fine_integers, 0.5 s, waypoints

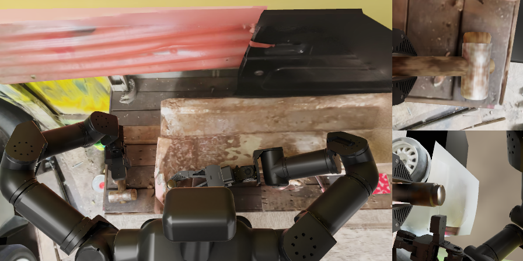R 196 72 233, -16 97 -19, 98 17 6, 33. L 313 297 43, -12 9 -99, -10 99 10, 30. Camera 11 1 1297, 34 -1 -94, -3 -100 0
19624,7168,23312,-11810,-14736,-10441,3294,31260,29651,4272,1662,-30220,-1481,3027

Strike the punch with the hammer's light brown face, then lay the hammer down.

19490,6997,22654,-11933,-14853,-10283,0,31073,29884,3735,1813,-29922,-1571,0
